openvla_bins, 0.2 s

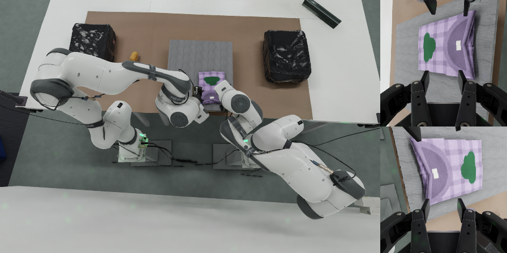R 176 -164 989, -3 -25 97, 13 -96 -24, 50. L 63 -168 985, 31 -41 86, 3 90 42, 51. Camera 1101, 0 -25 -97

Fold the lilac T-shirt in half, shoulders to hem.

141 125 99 128 128 127 145 112 126 101 128 128 128 145
